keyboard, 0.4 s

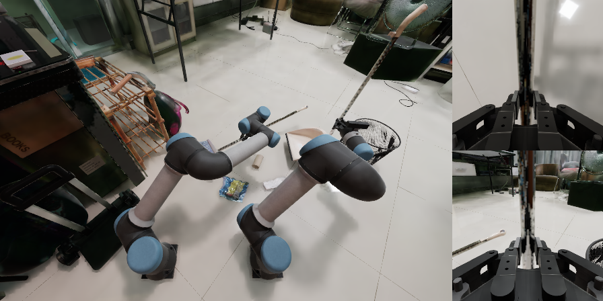R 669 653 743, 15 18 97, 99 -2 -15, 17. L 131 864 799, -30 93 19, 48 32 -82, 18. Camera 980, 1 78 62, 100 -2 0

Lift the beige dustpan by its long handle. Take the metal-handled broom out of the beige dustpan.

R> a5 f23 w2 q3 x17 L> a9 f21 w8 k2 q1 j3 x18
